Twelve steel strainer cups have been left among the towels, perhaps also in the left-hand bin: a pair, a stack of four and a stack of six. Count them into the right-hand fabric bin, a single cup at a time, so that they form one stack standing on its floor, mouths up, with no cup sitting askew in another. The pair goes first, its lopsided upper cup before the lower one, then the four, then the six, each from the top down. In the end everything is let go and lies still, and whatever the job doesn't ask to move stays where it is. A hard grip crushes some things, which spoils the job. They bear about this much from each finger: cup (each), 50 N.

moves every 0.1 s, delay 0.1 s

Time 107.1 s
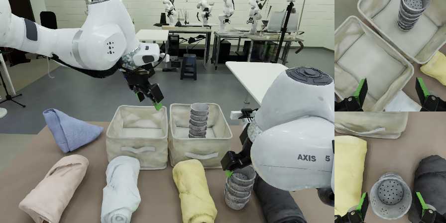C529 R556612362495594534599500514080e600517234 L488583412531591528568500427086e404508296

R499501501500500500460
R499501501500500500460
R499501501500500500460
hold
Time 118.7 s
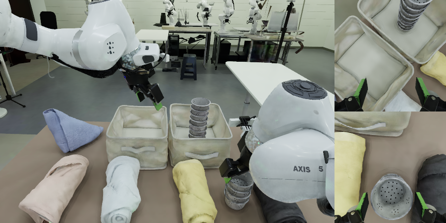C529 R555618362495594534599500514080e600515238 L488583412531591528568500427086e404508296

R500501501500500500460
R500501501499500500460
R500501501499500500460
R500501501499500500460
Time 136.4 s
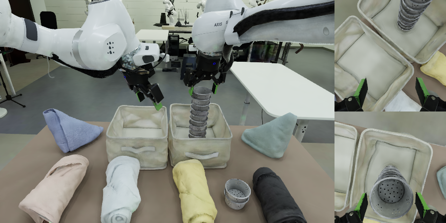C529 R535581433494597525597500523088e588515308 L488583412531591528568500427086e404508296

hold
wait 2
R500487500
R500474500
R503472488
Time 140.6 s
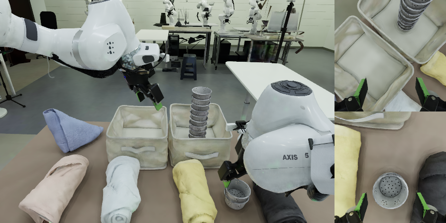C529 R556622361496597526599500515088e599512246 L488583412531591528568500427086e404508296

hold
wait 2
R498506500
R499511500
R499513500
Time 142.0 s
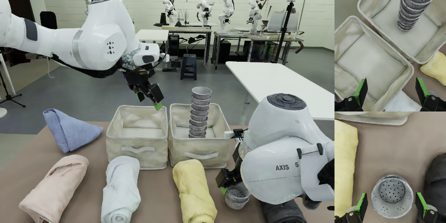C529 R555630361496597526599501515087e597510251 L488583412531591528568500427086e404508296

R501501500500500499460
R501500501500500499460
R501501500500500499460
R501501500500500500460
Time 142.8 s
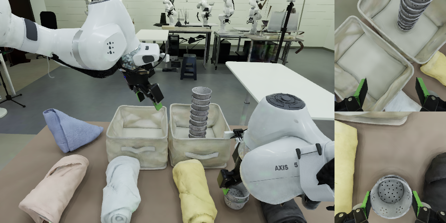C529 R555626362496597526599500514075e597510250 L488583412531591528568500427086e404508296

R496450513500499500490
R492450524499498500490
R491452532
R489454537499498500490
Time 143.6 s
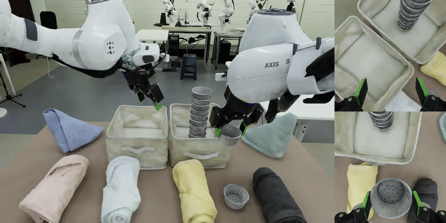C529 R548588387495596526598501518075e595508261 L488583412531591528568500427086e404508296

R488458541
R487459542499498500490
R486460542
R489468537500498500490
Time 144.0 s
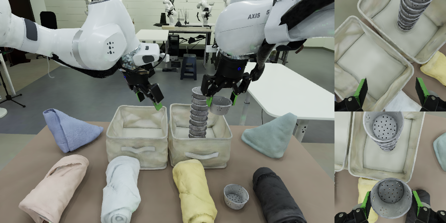C529 R542572404494596526598501520075e593507277 L488583412531591528568500427086e404508296

R491475531
R492483525
R493485523
R494489519500499499490
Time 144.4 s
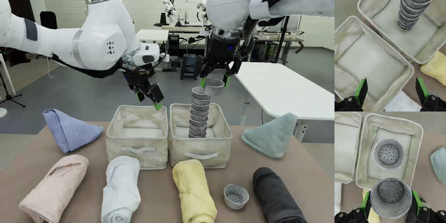C529 R539564416494596526598501521075e591509290 L488583412531591528568500427086e404508296

R495493516
R496495512
R497497510
R497497508
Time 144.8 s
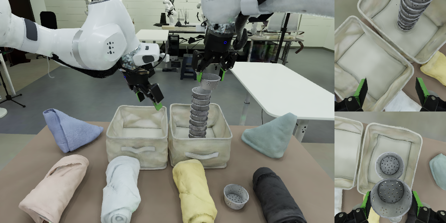C529 R538563422494597525598500522075e590511297 L488583412531591528568500427086e404508296

R497497507
R497497506
R498497506
R498497504
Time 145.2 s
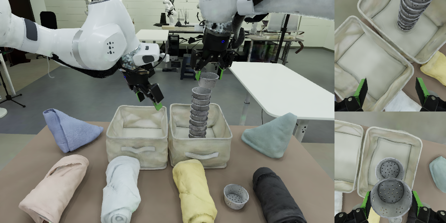C529 R537563425494597525598500522075e589512301 L488583412531591528568500427086e404508296

R498497503
R498498503
R498498502
R499498500
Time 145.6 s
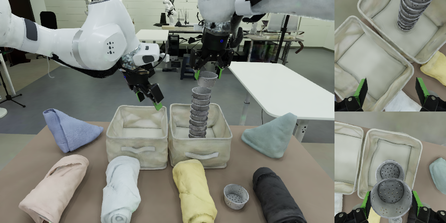C529 R536563427494597525598500522075e589512302 L488583412531591528568500427086e404508296

R499497499
R500497499
R500497499
R500498499
R499498499
hold
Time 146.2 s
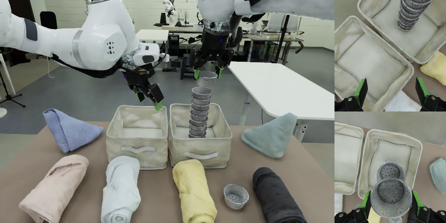C529 R536563427494597525597500522074e589513303 L488583412531591528568500427086e404508296

hold
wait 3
R498505509
R496510519
R495509517
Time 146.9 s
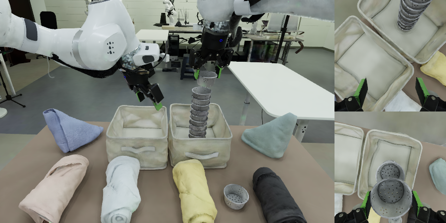C529 R536564429494597526598500522074e589513304 L488583412531591528568500427086e404508296

R496510511
R498509505
R499512504
R499513503
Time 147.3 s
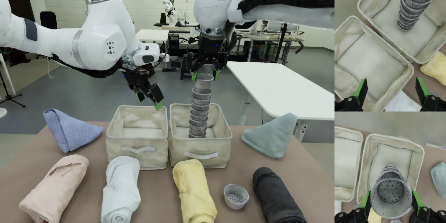C529 R535569433495597525598500522074e588515308 L488583412531591528568500427086e404508296

R499510501
R499508500
R500508500
R500508500
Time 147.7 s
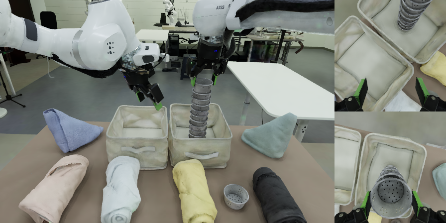C529 R535572433494597525597500522074e588515308 L488583412531591528568500427086e404508296

R500507500
R500507500
R500505501
R500503501500499500514
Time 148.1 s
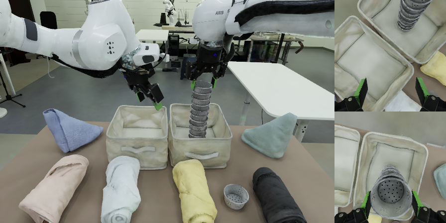C529 R535575433494597525597500522074e588515308 L488583412531591528568500427086e404508296

R500503500500499500513
R500503500500500500513
R500502500500500501508
hold
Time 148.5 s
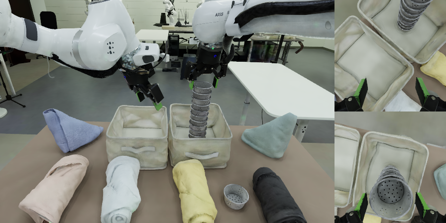C529 R535576433494597525597500523087e588515308 L488583412531591528568500427086e404508296

hold
hold
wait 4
R500486500
R500473500
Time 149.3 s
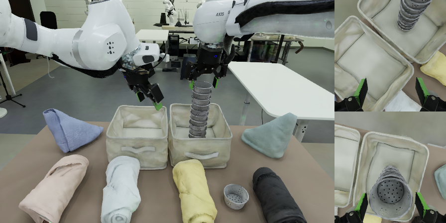C529 R535575433494596526597500523087e588515308 L488583412531591528568500427086e404508296

R503471488499497499500
R506482478499495499500
R508500470500494500500
R510509468500494501500
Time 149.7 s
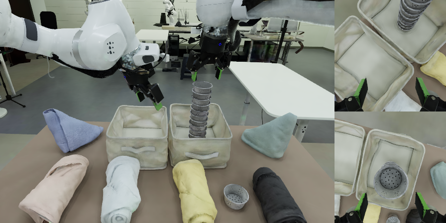C529 R536566425493597525596500529087e589512301 L488583412531591528568500427086e404508296

R510516468500494500500
R508517470500494500500
R507518471500494500500
R509519472501494501500
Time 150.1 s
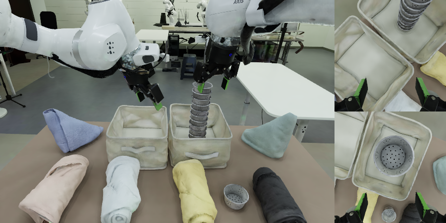C529 R540573412491597523593500538087e592508287 L488583412531591528568500427086e404508296

R509520473501494501500
R508521472500494500500
R507522473500494500500
R506522475500494501500
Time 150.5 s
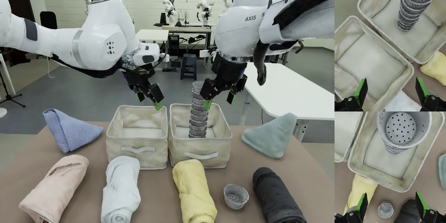C529 R543581401489597522589500546087e593507275 L488583412531591528568500427086e404508296

R508524475501494501500
R507523475501494500500
R506523475500494500500
R506523475500494501500
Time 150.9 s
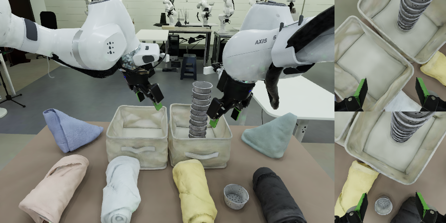C529 R546590392487597522585500553087e595507267 L488583412531591528568500427086e404508296

R506524477500494501500
R506525477501493500500
R505525477500493500500
R506525477500494501500
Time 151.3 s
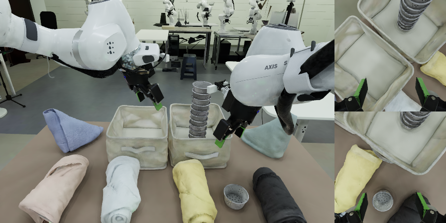C529 R549602380485597520579500562087e597508259 L488583412531591528568500427086e404508296

R506525477500494501500
R505525477501494501500
R505525478501496501500
R505524479500497501500
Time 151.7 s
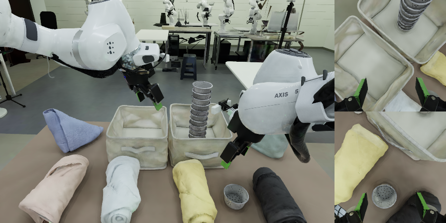C529 R552613371483597519574500567087e599509254 L488583412531591528568500427086e404508296

R502514488
R501512491
R501513491
R502516488
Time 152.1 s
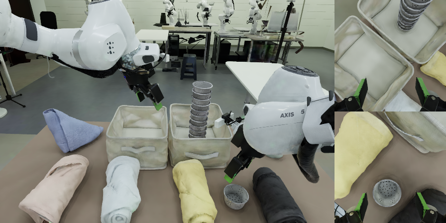C529 R554621365482597518573501569087e601509252 L488583412531591528568500427086e404508296

R501510492
R500507495
R499507496
R499508497
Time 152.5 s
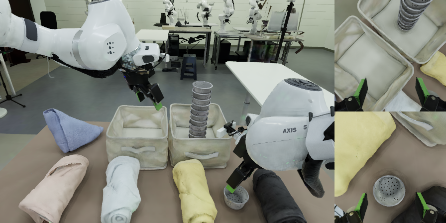C529 R555625363482597519573500568087e601510252 L488583412531591528568500427086e404508296

R499507498
R499506499
R498506498
R498506498
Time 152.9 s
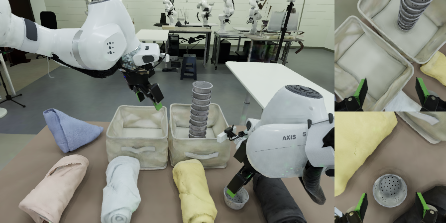C529 R555627361482597519573500568087e601510252 L488583412531591528568500427086e404508296

R498504499
R498502500
R498500501
R498500501
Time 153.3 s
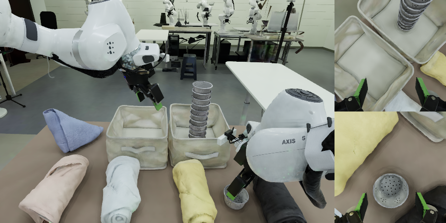C529 R555629361482597519573500569087e601509253 L488583412531591528568500427086e404508296

R498500501
R498500501
R498500501
hold
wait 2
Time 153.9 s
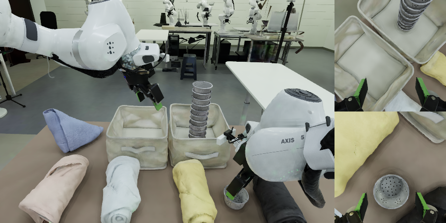C529 R555629361482597519573500569087e601509253 L488583412531591528568500427086e404508296

hold
R499506500
R499511499
R500513499
R500508500
R500505500
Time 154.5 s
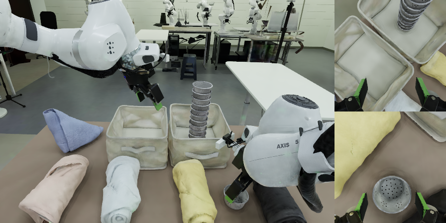C529 R555633361482597519573501569087e600508257 L488583412531591528568500427086e404508296

R500506500
R500508500
R500508500
R500505499
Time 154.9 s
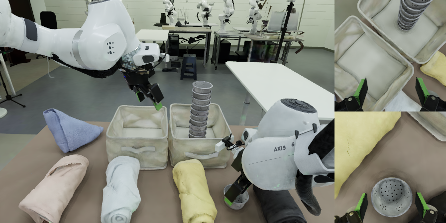C529 R555635361482597518573501569087e600508259 L488583412531591528568500427086e404508296

R500503499501500500460
R500501500500500500460
R500501499500500500460
R500500500500501500460
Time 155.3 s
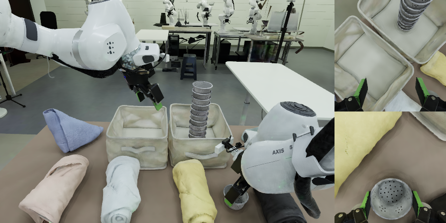C529 R555636361482596519573500569075e599508260 L488583412531591528568500427086e404508296

R500500500500500499460
R501500500500500499460
R501500500
hold
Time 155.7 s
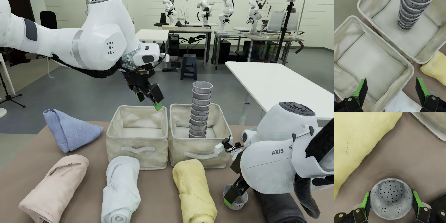C529 R555636361482597519573500569075e599508260 L488583412531591528568500427086e404508296

hold
hold
hold
hold
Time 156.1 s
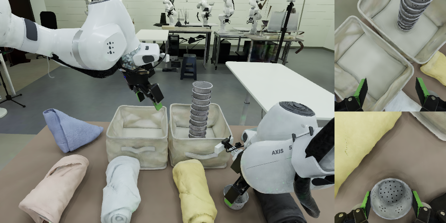C529 R555636361482597519573500569075e600508258 L488583412531591528568500427086e404508296

R500488500
R500476500
R499457502500501500490
R499450503500502500490
R496445512500503500490
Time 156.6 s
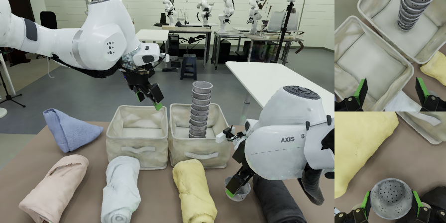C529 R554621362483597519574500567075e601510251 L488583412531591528568500427086e404508296

R494446518
R491447524499502500490
R490449527499503500490
R488452531500503500490
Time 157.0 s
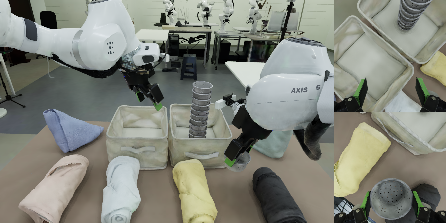C529 R551599371483597520577500564075e600510249 L488583412531591528568500427086e404508296

R487453533500503500490
R487455535
R487455537499502500490
R487458540499503500490
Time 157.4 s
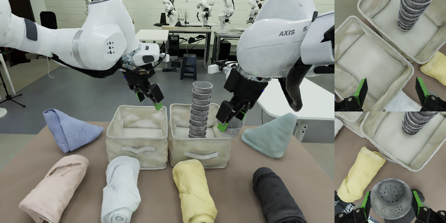C529 R546580386484596521579500561075e597508261 L488583412531591528568500427086e404508296

R486460542499503500490
R485463545
R486465547500502500490
R488474541
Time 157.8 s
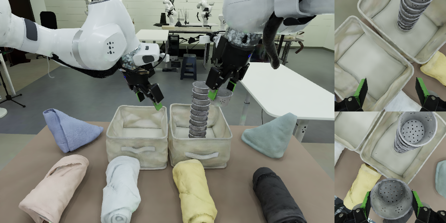C529 R542566402485596521581500559075e594507276 L488583412531591528568500427086e404508296

R490480533499502500490
R494490516
R495491516
R495492517
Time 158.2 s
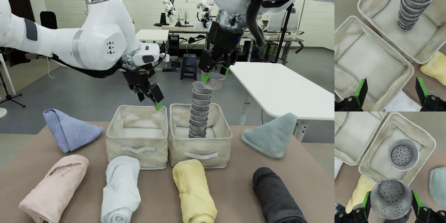C529 R538559414485597521583500556075e591509291 L488583412531591528568500427086e404508296

R493492521500501500490
R495496514
R496496509
R496495508
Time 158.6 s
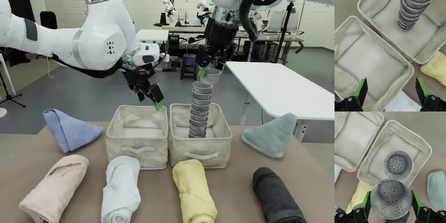C529 R537557420486597521583500555075e590511298 L488583412531591528568500427086e404508296

R496497510
R496499510
R496498507
R496496506501501500490
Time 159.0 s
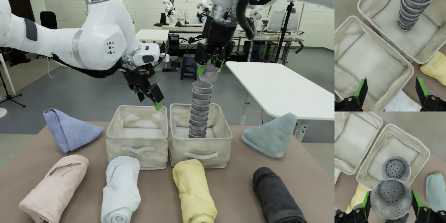C529 R536557424486597521583500555075e590512302 L488583412531591528568500427086e404508296

R496497507
R496498507
R497499504
R498499501
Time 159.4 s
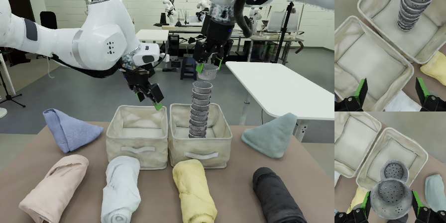C529 R536556426486597522584500554075e589513303 L488583412531591528568500427086e404508296

R498499499
R498499499
R498499499
R498499499
hold
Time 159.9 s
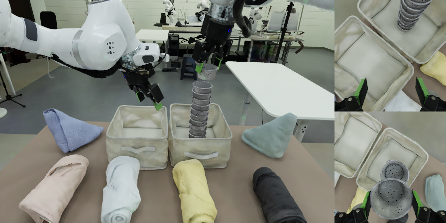C529 R535556426486597522584500555075e589513305 L488583412531591528568500427086e404508296

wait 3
R498505510
R496510519
R495515521
R496515515
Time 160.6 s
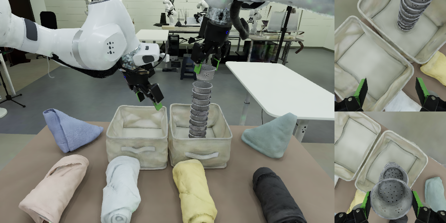C529 R534560432486597522584500555075e588515307 L488583412531591528568500427086e404508296

R499512505
R500512501
R500509501
R500507500
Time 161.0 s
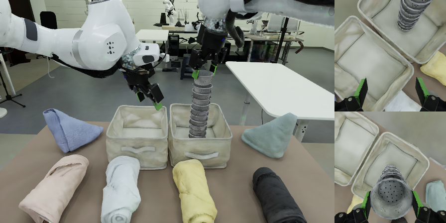C529 R534565433486597522584500555075e588516310 L488583412531591528568500427086e404508296

R500506500
R500509500
R500508501
R500506500
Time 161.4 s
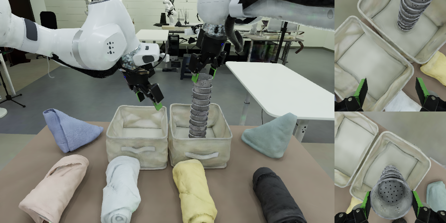C529 R534568433486597522584500555075e588516309 L488583412531591528568500427086e404508296

R500506499
R500505499
R500503500500500500514
R500503500499500500513
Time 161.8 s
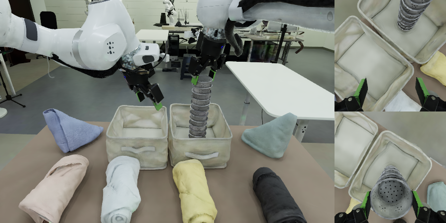C529 R534569433486597522584500555075e588515309 L488583412531591528568500427086e404508296

R500503500499500500513
R500502501500500501507
hold
hold
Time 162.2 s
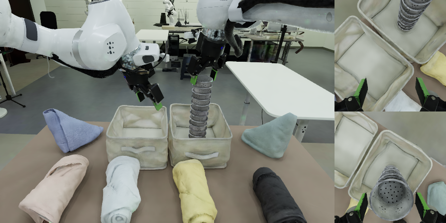C529 R534570433486597522584500554088e588516309 L488583412531591528568500427086e404508296

hold
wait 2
R500486499
R500473500
R504457489
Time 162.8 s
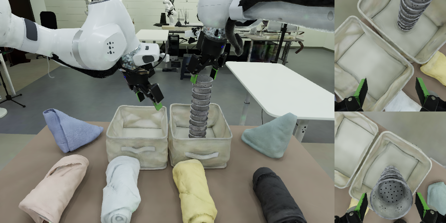C529 R534565433485596522584500555088e588515308 L488583412531591528568500427086e404508296

R508454480
R510464474
R511475474
R506493487
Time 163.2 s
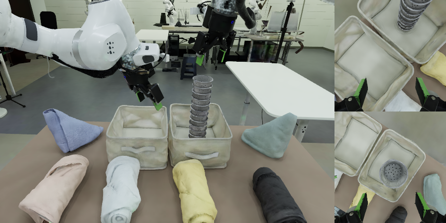C529 R537549423485596522584500555088e589513303 L488583412531591528568500427086e404508296

R502500497
R499502503
R499501503
hold
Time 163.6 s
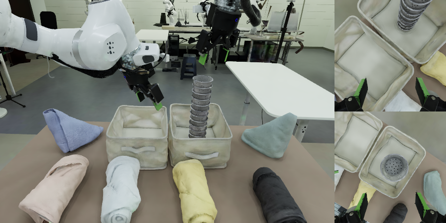C529 R538549422485596522584500555088e590512301 L488583412531591528568500427086e404508296

hold
hold
hold
hold
hold
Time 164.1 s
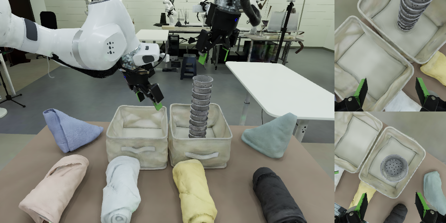C529 R538549423485596522584500555088e590512301 L488583412531591528568500427086e404508296

hold
hold
hold
hold
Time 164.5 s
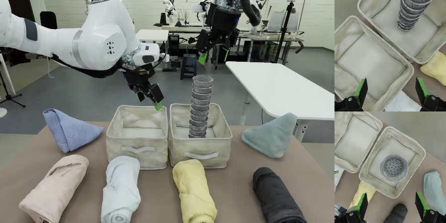C529 R538549423485596522584500555088e590512301 L488583412531591528568500427086e404508296

hold
hold
hold
hold
